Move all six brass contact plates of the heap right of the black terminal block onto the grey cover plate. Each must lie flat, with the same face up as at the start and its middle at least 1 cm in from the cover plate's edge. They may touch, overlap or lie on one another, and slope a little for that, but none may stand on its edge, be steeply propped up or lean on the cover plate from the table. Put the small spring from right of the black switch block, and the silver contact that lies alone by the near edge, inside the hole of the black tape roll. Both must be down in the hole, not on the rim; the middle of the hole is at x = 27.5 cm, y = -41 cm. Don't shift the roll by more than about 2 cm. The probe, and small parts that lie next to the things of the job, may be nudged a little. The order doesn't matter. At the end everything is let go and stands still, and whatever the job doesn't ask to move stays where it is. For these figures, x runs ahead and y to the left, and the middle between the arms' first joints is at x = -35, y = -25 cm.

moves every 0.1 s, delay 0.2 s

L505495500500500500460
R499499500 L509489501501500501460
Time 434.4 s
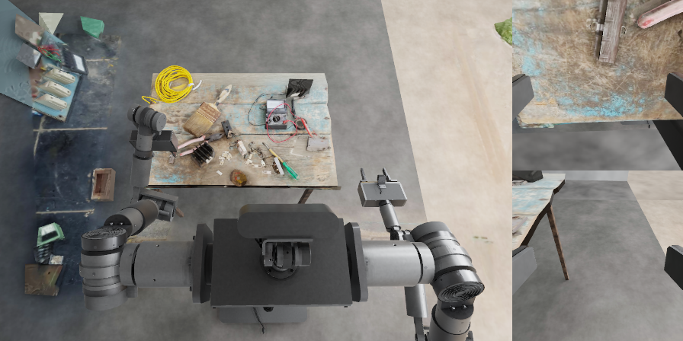C569 R622781358499537593600498502080e634755207 L412780371501600498600499500080e406757315

R499498500 L524483504502507501462
R499499500 L537480504502514500476
L550487506501527500492
L559496506500537500500e505488516
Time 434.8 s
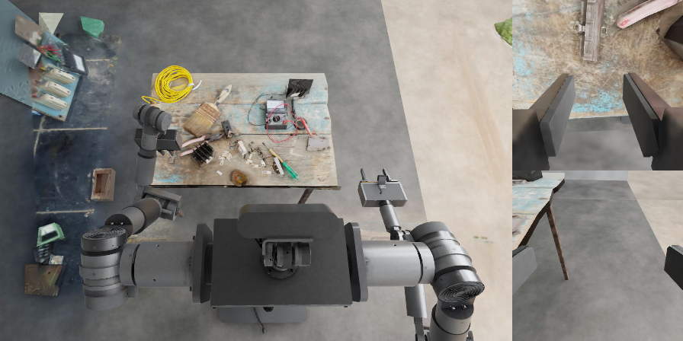C569 R622781358500537593600498501080e634755207 L419776371500600499600500493026e409756318

L561498505500539501500e502486518
L557498505501539502500
L551498505501534501500
L547498504501530501500
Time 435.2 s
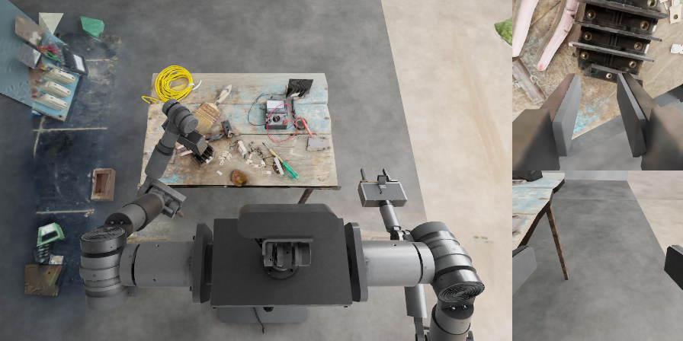C569 R622781358500537593600498501080e634755207 L445774374501600500582499442022e414751325

L532498503500521501500e499482517
L518498502500512501500e493484515
L503498503501505502500
L499499502
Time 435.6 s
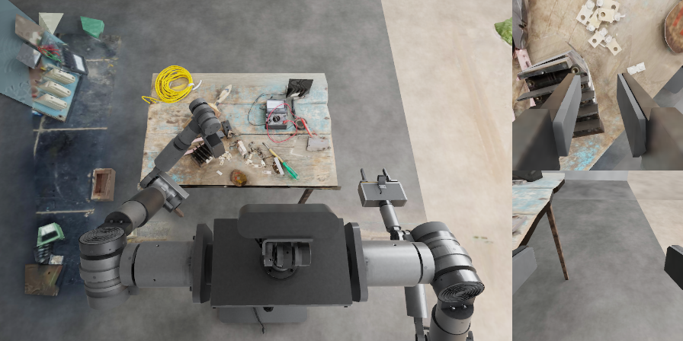C569 R622781358500537593600498501080e634755207 L463774375502600499553498415021e417745331

hold
hold
hold
hold
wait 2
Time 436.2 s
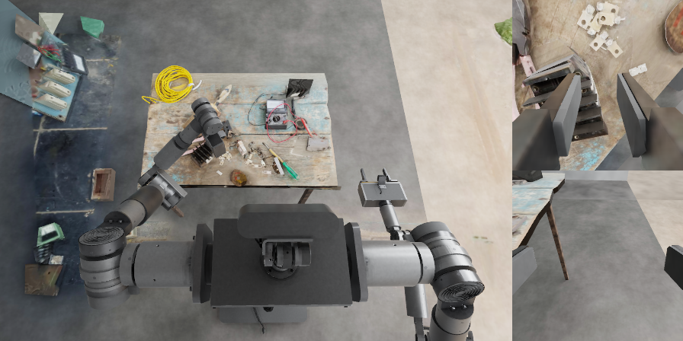C569 R622781358499537593600498501080e634755207 L464774376501600500551499414021e416744332

hold
L501502498500495500500
L501504497500491500500
L503509493500481500500
L505513490500471500500e506513489
L507516488500468499500e506514487
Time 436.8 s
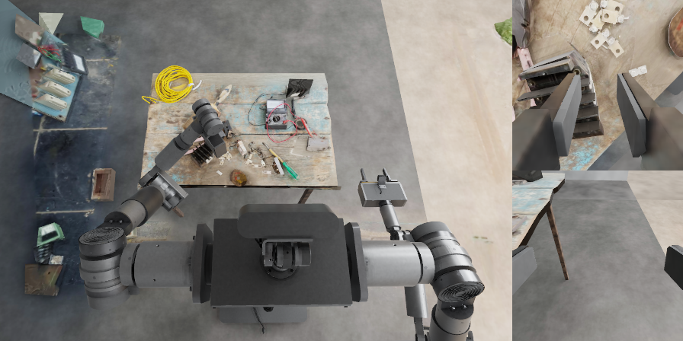C569 R622781358499537593600498501080e634755207 L463775375500600500562500421021e417745331

L505516488500466500500
L505519489499474500500
L505520492499483499500
L502526495500492500500e489508491
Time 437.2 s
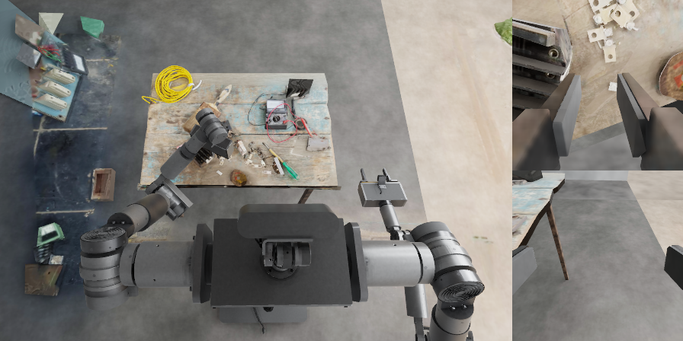C569 R622781358499537593600498501080e634755207 L465781371500600501592501460021e420751325

L501532497e483506493
L496527499
L498520499
L499510499
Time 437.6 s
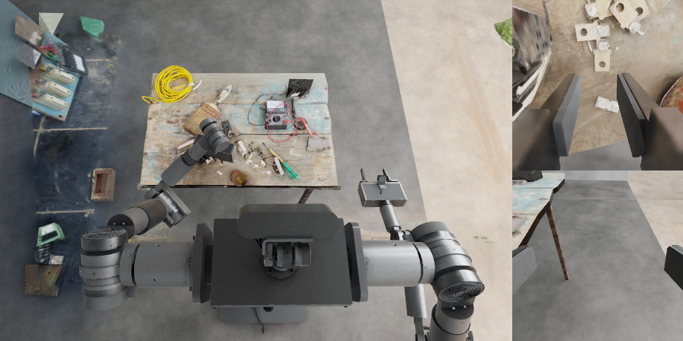C569 R622781358499537593600498501080e634755207 L467792370501600501595500470021e419755321

L499503499
hold
hold
L500501500
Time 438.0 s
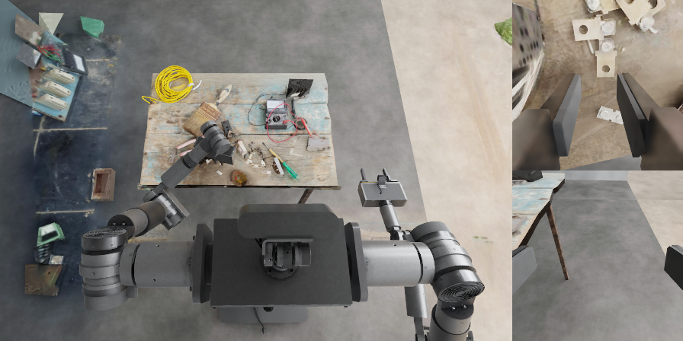C569 R622781358499537593600498501080e634755207 L466796370500600501596500470021e418757319

L501502499
L501502499
L501502500
L501502500
L501502499499500499500
L501502500
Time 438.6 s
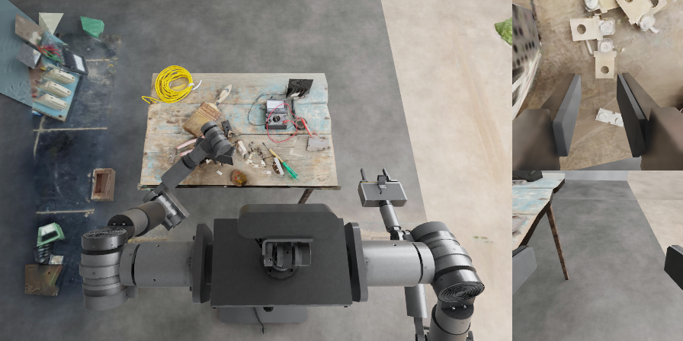C569 R622781358499537593600498501080e634755207 L467797369500600501595500470021e418757319

L501502500
L501503500
L501503500
L501502499e496498503
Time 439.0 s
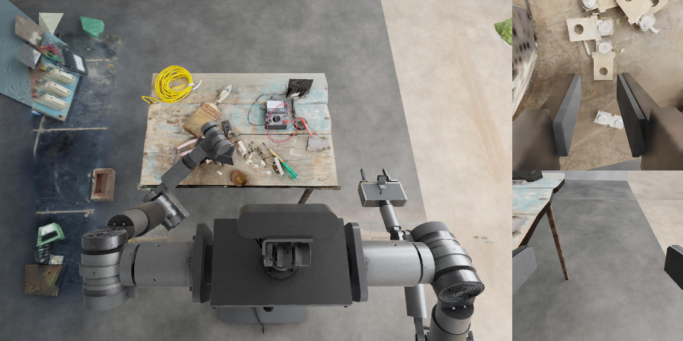C569 R622781358499537593600498501080e634755207 L467797369501600500595499470021e417757319

L501502499e496498503
hold
L500501501
L500502501
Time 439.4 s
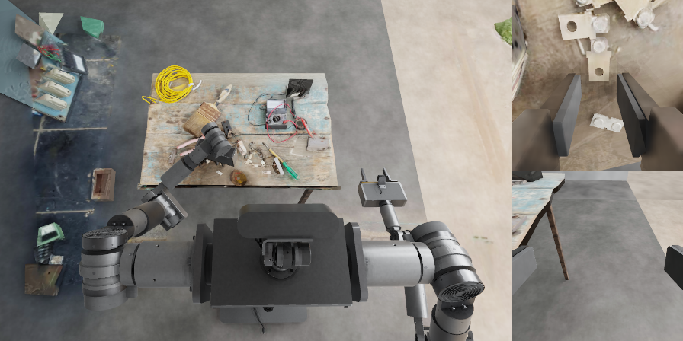C569 R622781358499537593600498501080e634755207 L468799369501600500595499470021e416757319

L500502500
L500502500
L500503500
L500502500
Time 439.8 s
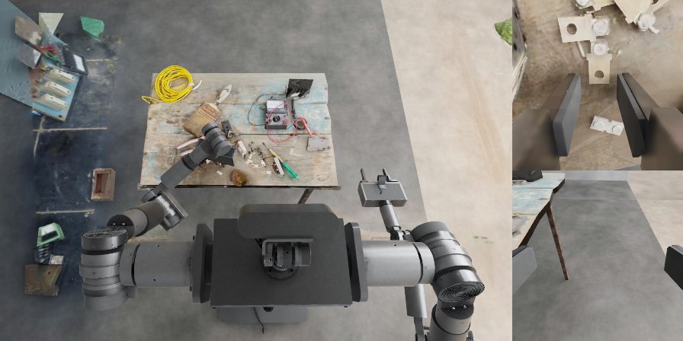C569 R622781358499537593600498501080e634755207 L468799369501600500595499470021e416757319

L500502500
hold
L500502500
L500502500
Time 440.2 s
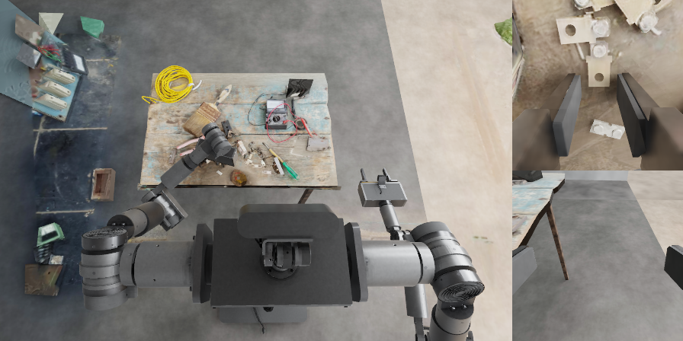C569 R622781358499537593600498501080e634755207 L468800369501600500595499470021e416757318

L500502499
L500502500
L500500500
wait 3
L500501500500500500495
L500501500500500500495
L500501500500500500495
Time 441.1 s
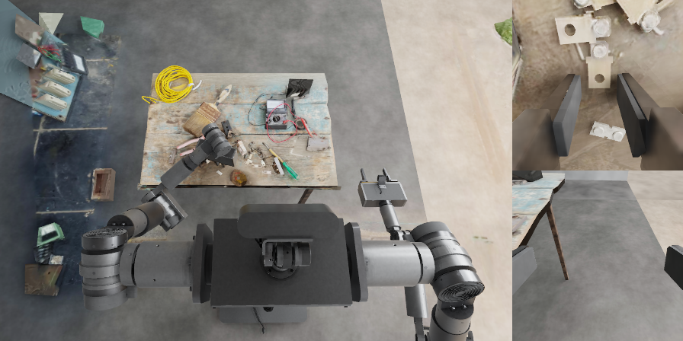C569 R622781358499537593600498501080e634755207 L467800369501600500596499470020e416757318

L500501500500500500495
L500501500500500500495
L501501499500500500495
L501500499500500500495
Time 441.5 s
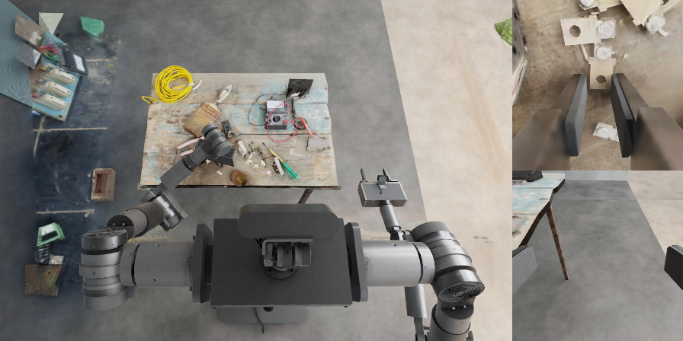C569 R622781358499537593600498501080e634755207 L467800370501600500596500471014e416757318

hold
hold
hold
L500496500500500500508
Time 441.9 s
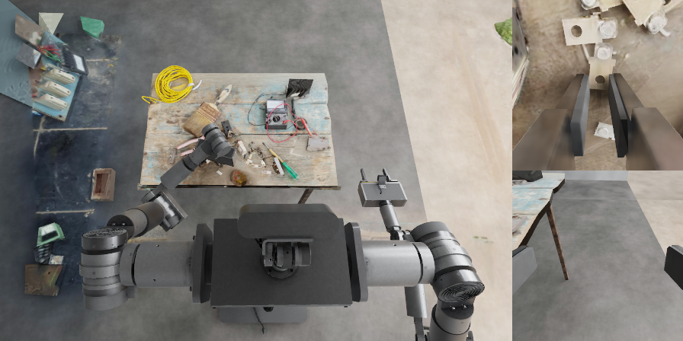C569 R622781358499537593600498501080e634755207 L467800370500600501596500471011e416757318

L500493500
L501492500
L501491500
L501495501
L501498501
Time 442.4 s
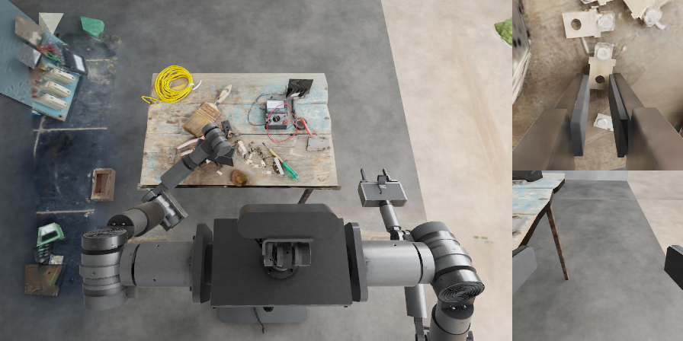C569 R622781358499537593600498501080e634755207 L467799369500600500595500470011e416757319

hold
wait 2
L503493499500501499500
L505486498500503500500
L519480494500513500500
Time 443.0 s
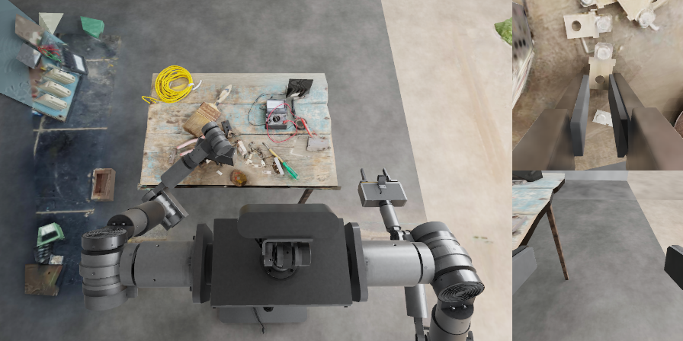C569 R622781358499537593600498501080e634755207 L467797369500600500595500470011e417756320

L533476489500523499500
L545485484501532499500
L552495481501540500500
L553498479500542500500
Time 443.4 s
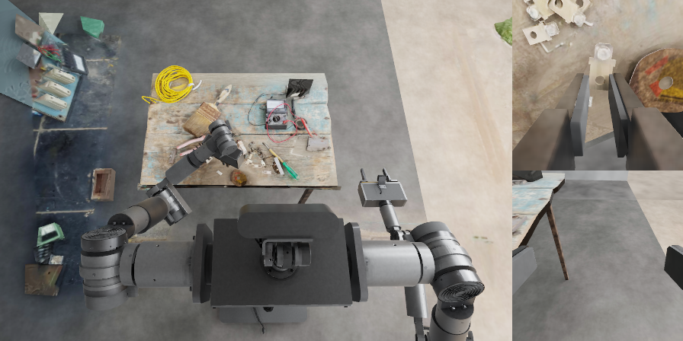C569 R622781358499537593600498501080e634755207 L477789365501600499584499446011e422752324

L554498480501541500500
L549502482501537500500e535491501
L545505483501533500500e536495496
L531517486500519500500
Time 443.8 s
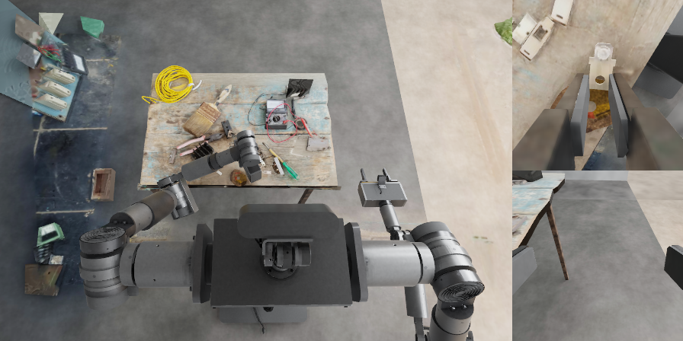C569 R622781358499537593600498501080e634755207 L500789357501600500536499407011e433747329

L515528493500506500500
L505524497e507514483
L500516498e508514482
L502509495498500500514
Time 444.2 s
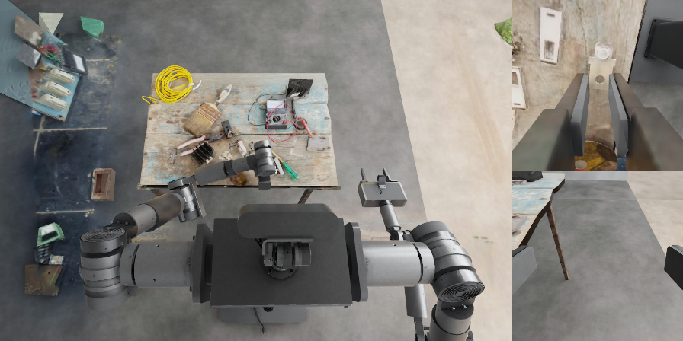C569 R622781358499537593600498501080e634755207 L511796353502600501512501401011e441747326

L501503498499500500511
hold
hold
hold
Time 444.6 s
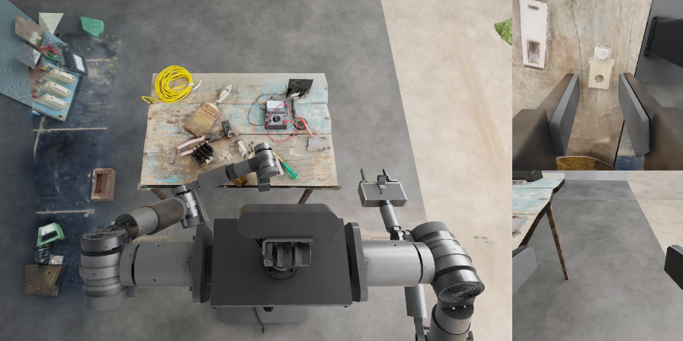C569 R622781358499537593600498501080e634755207 L511800352501600500512500401023e442750322

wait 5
R495500505497498500460 L498492501
R490500510494495500460 L497483502500502500500
R480497522488490499462 L491470507501509500500
R471498531482486498476 L485460512501514500500e498488513
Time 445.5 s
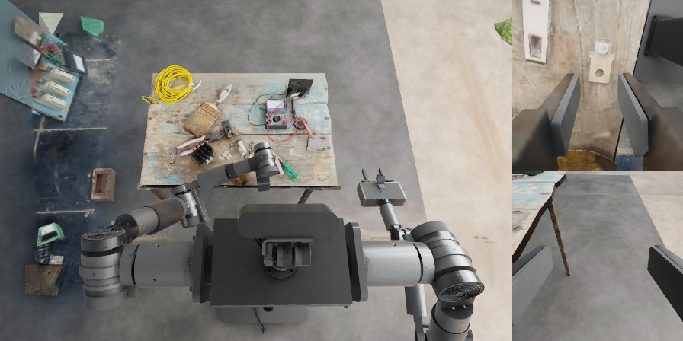C569 R621782359497541591600498504052e635757212 L510798352501600499511499401023e442750323

R461491536481481496492 L474473522501525500500e483488517
R453491535480478495500 L467489526500536499500
R446489525484477493500e496513615 L457496531501539501500
R439490513486475492500 L453499534501541501500
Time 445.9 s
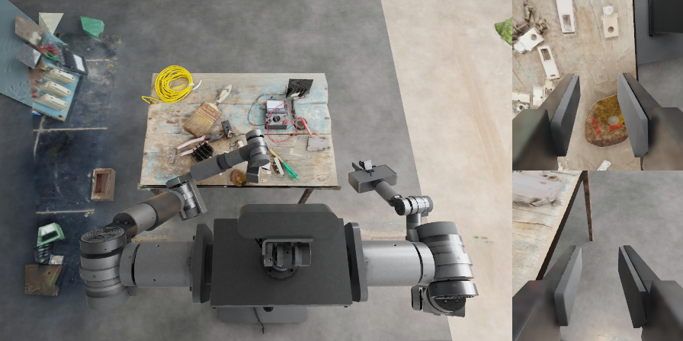C569 R605785368479568570596500528022e642768245 L503786358502600499477500403023e437745329

R435494500487475493500 L453500533501540501500e462491510
R435495495490476493500 L454500532501538501500e468495504
R435498491491476491500 L468515521500527500500
R435499489491476490500 L474527518501517501500
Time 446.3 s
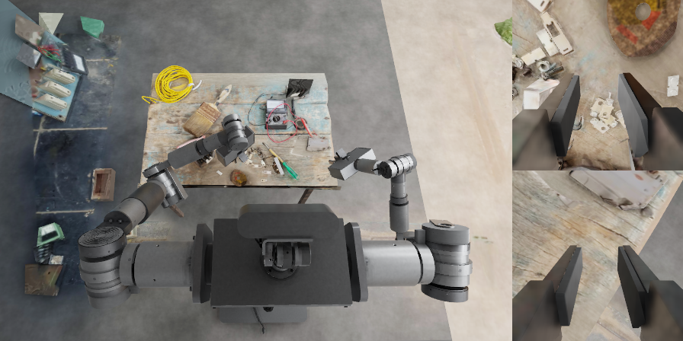C569 R580785369468585542579500561021e635770284 L485785370501600500422501437023e420740336

R434499488492476489500 L484526509500508501500e495515488
R434499488493476489500 L492521503e506520484
R434499487494475488500 L501513496
R434499487495475487500 L501504498
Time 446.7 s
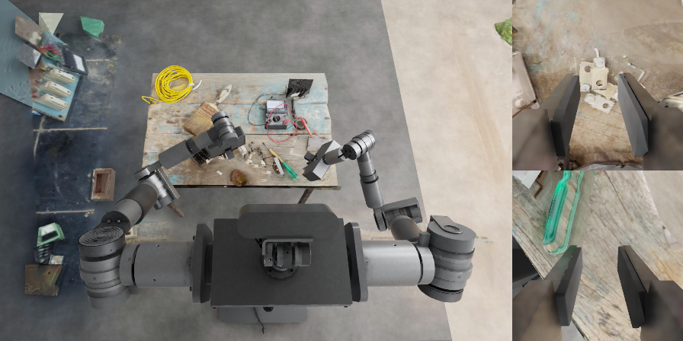C569 R553787362472595517552500585021e617765306 L476794377500600501410501457023e413741334

R434499487496476486500 Le509508494
R434499486497476486500 Le510509492
R443507487499480489500 L503501497
R454515490500485491500
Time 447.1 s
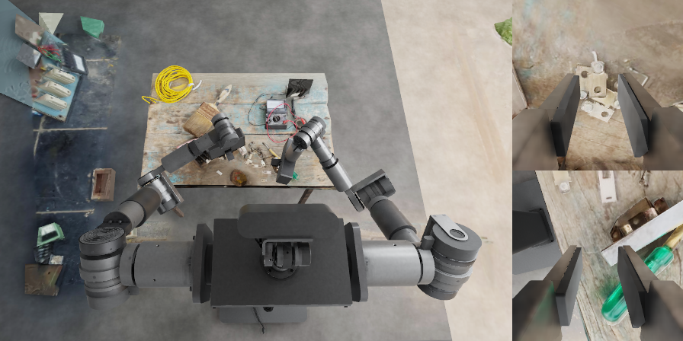C569 R527788356489599501518501598021e594754320 L476796377500600501410501456023e415745331

R474517493499492495500
R489514497 Le509507494
R498509499 Le508506494
R500503499 L502500498
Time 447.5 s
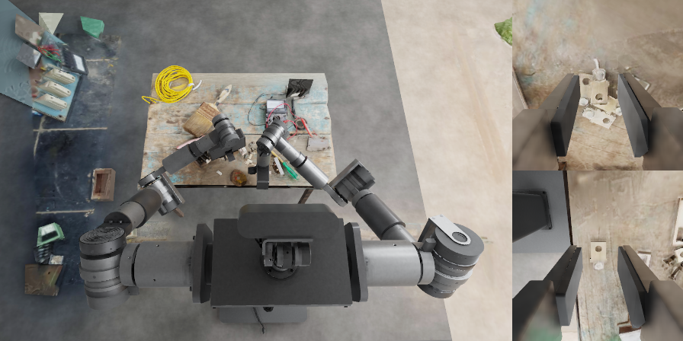C569 R511794352499600500500500600021e578747322 L476796376501600501410501456023e416746331

hold
hold
hold
hold
hold
